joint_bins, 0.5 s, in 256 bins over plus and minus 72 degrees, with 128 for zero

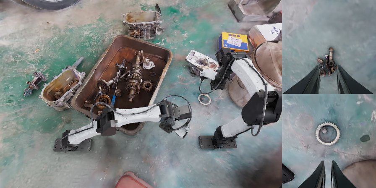R joints 3 90 77 -77 0 -60, 272 -388 151, -1 0 -100, 89 -46 -1, 12. L joints -81 146 140 -70 0 48, 81 -141 71, 3 -23 -97, -77 61 -17, 28. Camera -170 23 928, 47 0 -88, -2 -100 0

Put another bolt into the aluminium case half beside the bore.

128 128 128 128 128 128 29 128 129 128 128 128 128 74
